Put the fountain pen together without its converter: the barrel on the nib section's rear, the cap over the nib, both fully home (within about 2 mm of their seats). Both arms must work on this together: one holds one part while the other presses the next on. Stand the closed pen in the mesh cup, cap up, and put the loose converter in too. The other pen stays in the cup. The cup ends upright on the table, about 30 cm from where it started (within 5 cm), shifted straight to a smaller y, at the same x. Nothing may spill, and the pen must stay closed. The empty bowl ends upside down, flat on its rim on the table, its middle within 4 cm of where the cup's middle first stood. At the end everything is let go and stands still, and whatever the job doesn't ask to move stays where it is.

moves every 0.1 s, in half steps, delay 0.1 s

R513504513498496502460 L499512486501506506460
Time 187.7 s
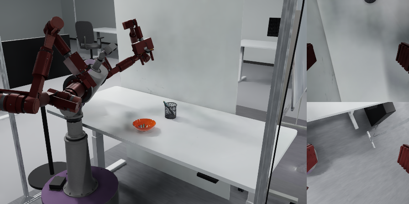C520 R428600571555583497542469415093e377599510 L492617781530595496428520434092e471608848

R525510524498494504460 L498526478503510510460
R550520549497488506460 L495552452504520520460e507498489
R572528573493482511460 L492574428505528530460e520500476
R583534584493482513475e543432528 L491582420508530533477
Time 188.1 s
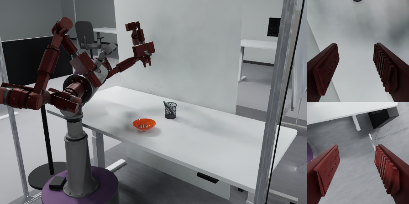C520 R439603582553585500552468421024e382592513 L490627770515599494416510446023e475609843

R586534587493480511490e550428535 L491588414508534535492
R586534587491480511500 L491590413506536536500
R586536587491480513500 L491590414506536536500e548524426
R580540588491478513500 L491588414508534535500e548524418
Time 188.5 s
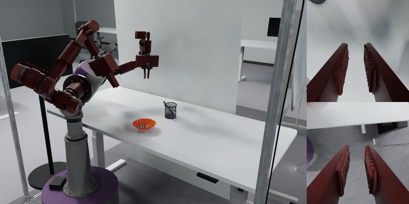C520 R458610602546589502566467432016e397578521 L488646750487599497405487471016e486615829

R574544589491478511500 L491586414508534535500
R566552587491480511500 L489586417508534535500
R558558588491480513500 L489584421508532533500
R550564589493480513500 L494560444504522522500
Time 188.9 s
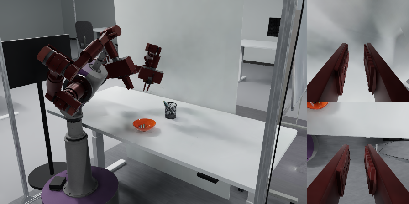C520 R474622624538593504580470449016e419568537 L485665730461592508408461496016e494623810

R544568590493480511500e582480574 L497536468503514514500
R534574589491480511500e581484580 L499518488503508506500
R528578590491480511500 L500506500e500488498
R520584590491480511500 L503502506e498484504
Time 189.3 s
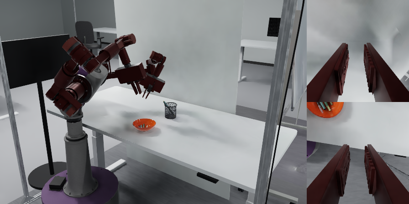C520 R482637645530595504589473464016e437566554 L485668727458590510410457499016e496626802

R512590589491482511500 L503502508
R505594588491480511500 L503502506
R504594590491480511500 L503502506
R504596590491482513500
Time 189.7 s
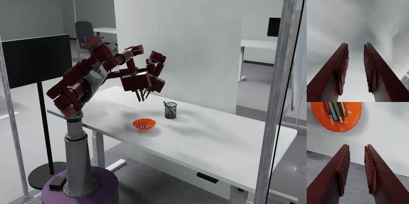C520 R484657665523597502596478480016e454572575 L485668727458590510410457499016e496625803

R503596588491480511500
R505594582493482509500
R506594574493484509500
R508590541495492507500
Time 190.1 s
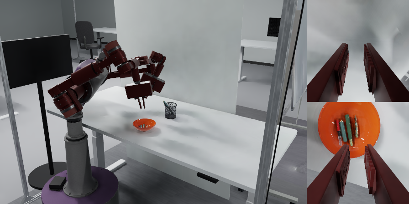C520 R485674682517599500598483494016e464580591 L485668727458590510409458499016e496624803

R509584513498498504500 Le498488500
R506560499 Le498486500
R506536495
R503518494
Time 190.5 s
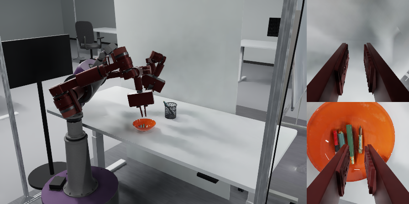C520 R486687684516599500599484496016e468587597 L486668728458590511409458499016e496623803

R501506494
R501502494
R501502494
R502502496
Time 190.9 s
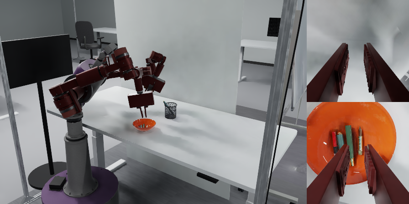C520 R486688684516599500599484495016e469588597 L485668728458590511409458499016e496623803

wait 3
R502508498
R506516497
R510534495500498500500
R513548495
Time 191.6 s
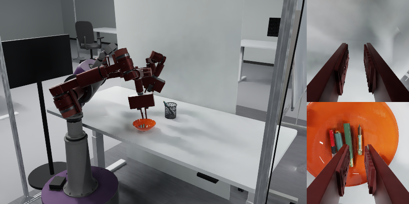C520 R488692683516599500599484495016e470590597 L485668727458590511409458499016e496623803

R513552495500496500500
R512550495
R508534497
R504520500
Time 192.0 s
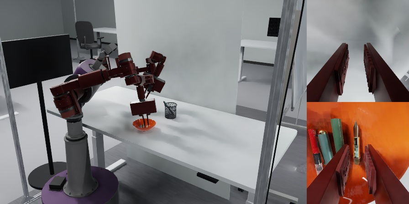C520 R490702682516599500599484497016e472595597 L485668727458590511409458499016e496623803

R500508500e506516495
R500502500e504512496
hold
hold
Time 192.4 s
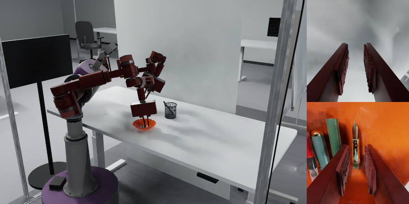C520 R490703682516599500599484497016e473597597 L485668727458590511409458499016e496623803

hold
R500502500
R500504502
R500508502502500500500
R500512502504500500500
R500514502
R500514500
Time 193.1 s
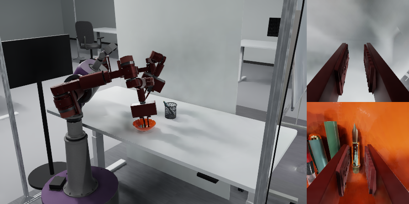C520 R491705683516599502599484497016e473598596 L485668727458590511409458499016e496623803

R500510500
R502506500
Re504512496
Re504510496
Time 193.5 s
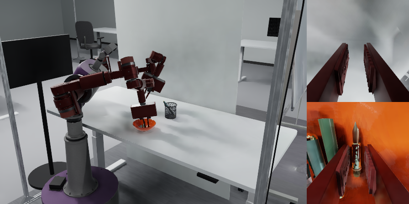C520 R491706683516599502599484497016e473599596 L485668727458590511409458499016e496623803

R498500500500500500485
R500500500500500500485
R500502500500500500494
R500500500500500500494
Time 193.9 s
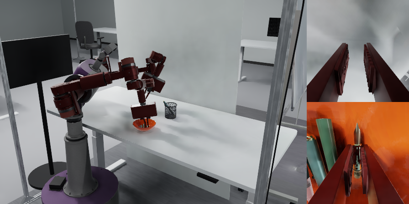C520 R491706683516599502599484497008e473599596 L485668727458590511409458499016e496623803

R498500500500500500494
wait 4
R500488500
R500476500
R498452500
R500430500
R509430493504490496494
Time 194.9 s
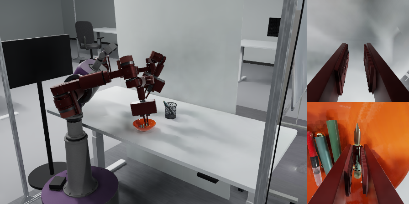C520 R491695682516599503599484498008e471595591 L485668727458590511409458499016e496623803

R518434484507482491494
R537452470512470485494 L502506486
R552466460516456478494 L505510471
R559474449520452476494 L508520445
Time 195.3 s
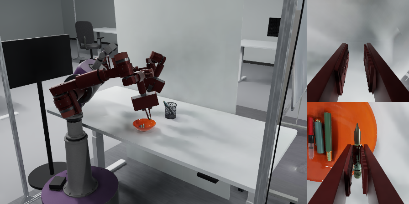C520 R499685676526595518592470524008e466594574 L486670723458590511410457500016e497623797

R559478449522450476494 L512530422
R559478447520450476494 L513536412
R559478447519450474494 L514536408
R559478447522450476494 L514536406
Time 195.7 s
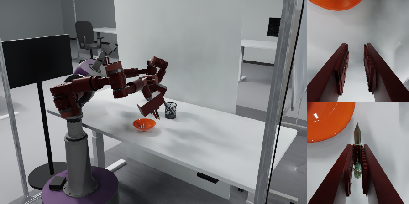C520 R512680665531584545567447552008e458604548 L489677704457590510410457500016e497624781

R557480448522450478494 L514536406
R559482447522452478494 L512538406
R557482448522452478494 L514536406
R553482450522454480494 L501546434
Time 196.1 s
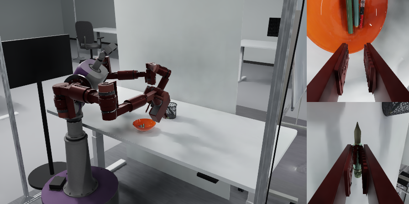C520 R523675656525571565534430563008e451619534 L492684686457590510410457500016e496626765

R549484454520456482494 L486556461
R535488468513470487494 L484544486
R520494482507482493494 L486532500
R509498493504490498494 L492516503
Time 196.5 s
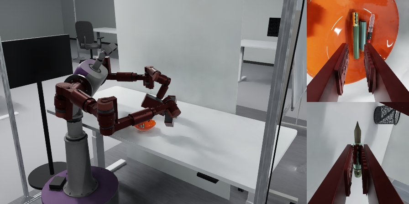C520 R531673648514562577510422561008e450631532 L490693681457590510410457500016e494630758

L498504500
hold
hold
hold
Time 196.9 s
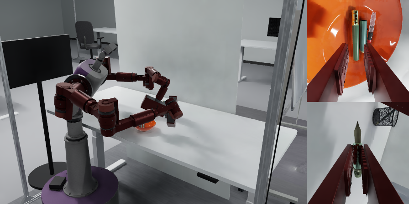C520 R532673648514562577510421561008e450632533 L489694681457590511410457500016e494631760

L496508504
L495514507
L489528511
L484538516500498500500
L487530511
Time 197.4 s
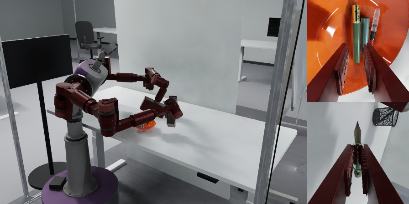C520 R532673648514562577510421561008e450632533 L487700684457590510410457499016e495634762

L492518505
L496508500
hold
hold
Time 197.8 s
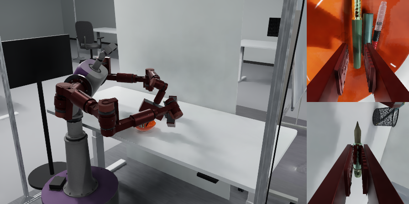C520 R532673648514562577510421561008e450632533 L486702684457590510410457499016e495636764

hold
L498502500
L496506502
L494510503
L492514503
L500514502
L508510499
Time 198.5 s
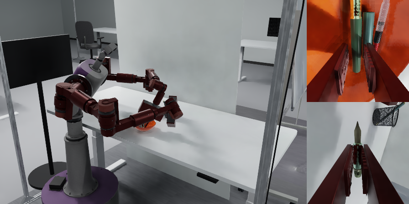C520 R532673648514562577510421561008e450632533 L485704685457590510410457499016e495637764

L506506499
L504504500
hold
hold
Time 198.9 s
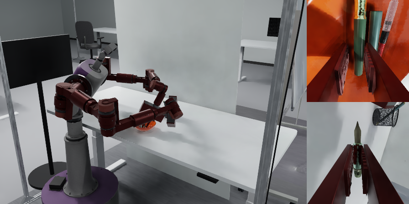C520 R532673648514562577510421561008e450632533 L486705685457590510410457499016e495637764

L500500500500500502484
L500500500500500502484
L500502500500498500492
L500500500500498500492
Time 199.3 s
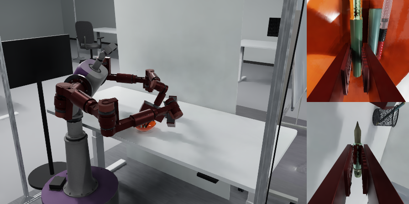C520 R532673648514562577510421561008e450632533 L486705684457590510410457499009e495637764

L500500500500500500492
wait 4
L500488500
L502476500
L504448500
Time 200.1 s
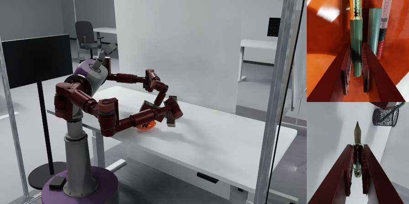C520 R532673648514562577510421561008e450632533 L487704685457590510410457498009e495635764

L504426498
L514422500498492500492
L523426504498486502492
R495498513 L550444513496466504492
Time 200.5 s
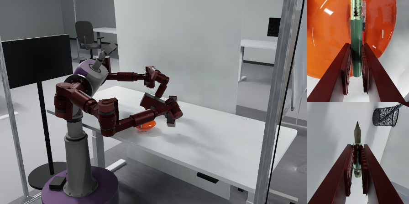C520 R531673648514562577510421561008e451632533 L491686685455589505411456490009e496629768

R491498525 L572462518495448507492
R481498552 L587472525495442509492
R476498575 L589474525495438509492
R471498586 L591476526495436507492
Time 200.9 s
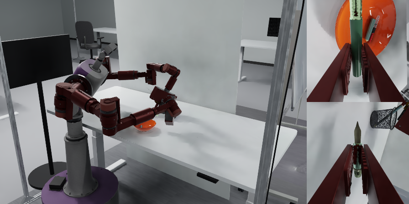C520 R527672661514562578511421561008e454632537 L510680690453587481427450453009e497627780

R469498588e528502533 L591476526495436509492
R469498590e530500537 L591476526493436509492
R471496590 L591476526493436507492
R469498590 L592476528495436507492
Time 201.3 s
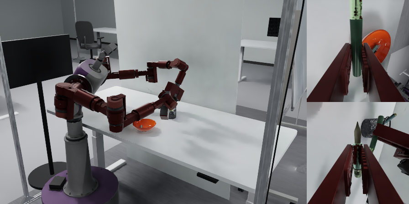C520 R521672680514562578511421561008e461631545 L530675696464582456461444426009e497628793

R467498590 L592476528495438509492
R469498588 L560494514495454507492
R473498585 L526512497496472502492
R491508563 L492512499498488500492
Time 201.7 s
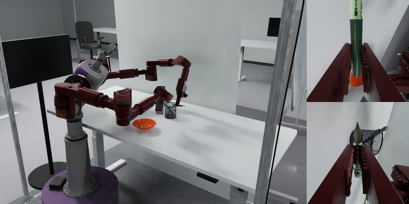C520 R515672697513562578511421561008e466629554 L541674697476579444487441421009e496629802

R507516544 L468508501
R513512527 L474502503
R510510515 L482500504
R505506506 L492500503
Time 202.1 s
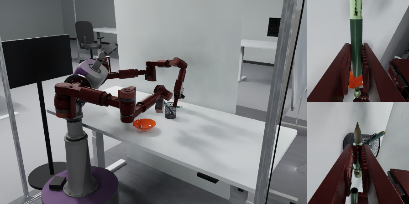C520 R517674703513562578510421561008e470629561 L536675698476579444487440421009e495630807

hold
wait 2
L498498502
L496498504
L497500506
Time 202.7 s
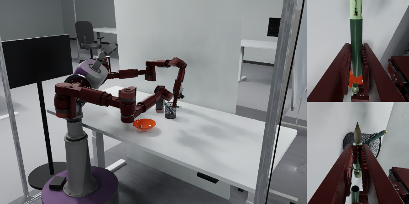C520 R517674704513562578510421561008e470629561 L535675699476579444487440421009e495630808

L499500506
L492500505
L486498503
L486498503
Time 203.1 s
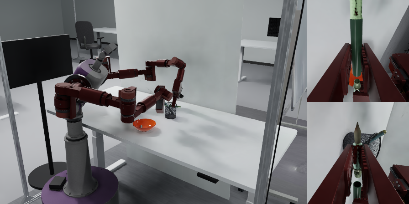C520 R517674704513562578510421561008e470629561 L534675699476579444487440421009e494631810

L486500503
L486500503
L488500501
L490500501
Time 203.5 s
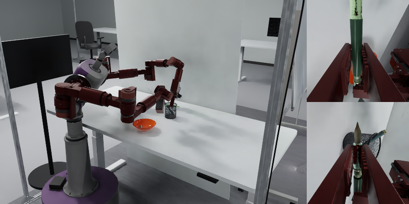C520 R517674704513562578510421561008e470629561 L530675700476579444487440421009e494631813

L488498503
L494498503
hold
hold
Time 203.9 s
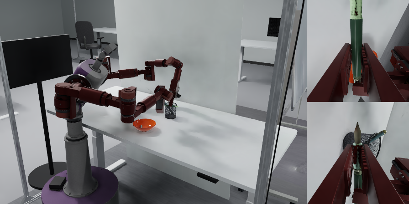C520 R517674704513562578510421561008e470629561 L530675700477580444487441421009e493631814

hold
L494500501
L490500501
L490500501
L490500501
L494500503
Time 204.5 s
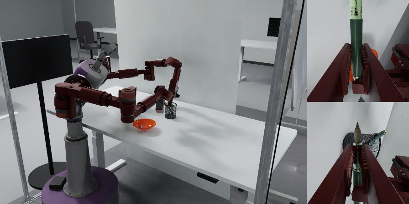C520 R517674704513562578510421561008e470629561 L528675701477580444487441421009e493631815

hold
hold
hold
R500500500500500500514
R500498500500500500511
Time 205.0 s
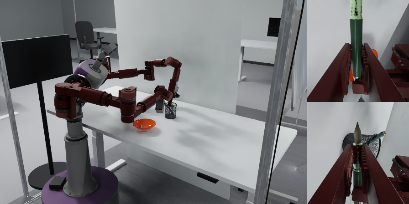C520 R517674704513562578510421561018e470629561 L528675701477580444487441421009e493631815

hold
hold
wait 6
R499494492
R498488482
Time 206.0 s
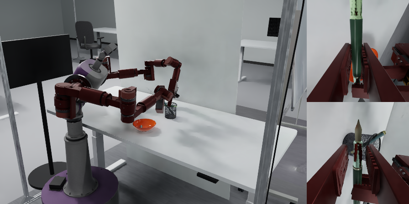C520 R517674703513562578510421561020e469628560 L528675701477580444487441421009e493631815

R494478466498504502500
R489470455494508505500
R482490462482520518500 L506500497
R477512472471530531500 L512500497
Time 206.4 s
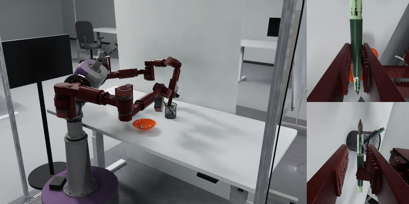C520 R514671694514570570527429566020e468618560 L528675701477580444487441421009e493631814

R474520481465534534500 L523500493
R470522485464536536500 L533500490
R470524485464536536500 L537500488
R470524485466536538500 L539500488
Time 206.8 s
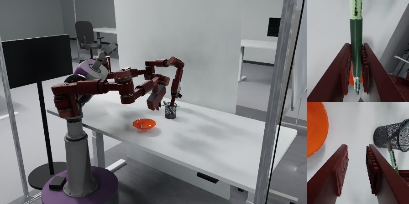C520 R508676691509588547559457568020e470606570 L534675699477579444487440421009e495631809

R468524485466536538500 L541500486
R468524485464538538500 L541500486
R468524485464536538500 L537500488500500498492
R468524485464536538500 L535500488
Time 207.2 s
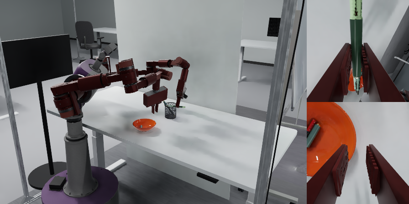C520 R501682686488597519587501550019e473601589 L544675696477579444487440421009e497629801

R468524485464538538500 L525500491
R468526485466538538500 L515500494
R466526486466536538500 L506500497
R468524485466536540500
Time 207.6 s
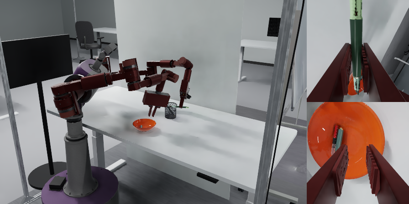C520 R495687683466594502592533522019e475606603 L547675695477579444487440421009e497629797

R467534489473528531500e509562547
R465544494482520520500e508558519
R472538497491510511500
R482528498
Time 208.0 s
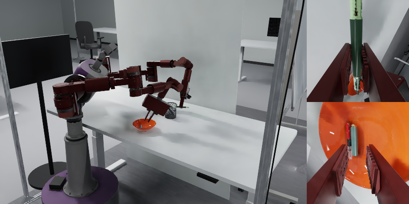C520 R488695681450587495587550501019e476615610 L547675695477579444487440421009e497629797

R492514499
hold
hold
hold
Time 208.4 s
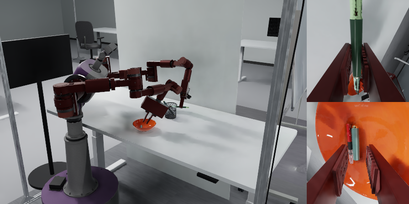C520 R487696681450586495586550501019e477617610 L547675695477580444487440421009e497629797

R494506501502498500500
R490512501
R482524500502496500500
R476532501504492500500
R484524500
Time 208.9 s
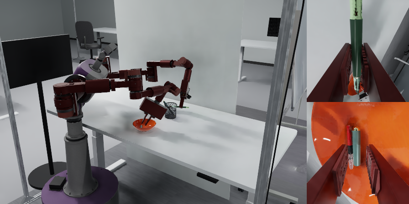C520 R483700682450587495587550505019e477618608 L547675695477580444487440421009e497629797

R492514499e503520492
R496506498e501518494
hold
hold
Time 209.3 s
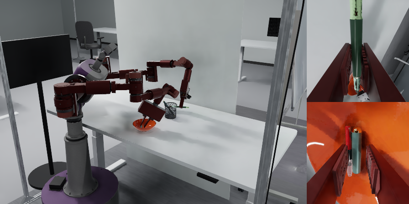C520 R482702681451587495587550506019e477621607 L547675695477580444487440421009e497629797

hold
R498502500
hold
R496506500
R494510499
R494510499
R494510501
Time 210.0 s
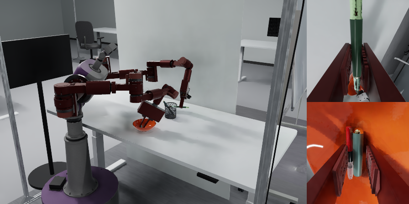C520 R481704681450587495586550506019e477623606 L547675695477580444487440421009e497629797

R496508500e502518498
R498504498e502520498
hold
hold
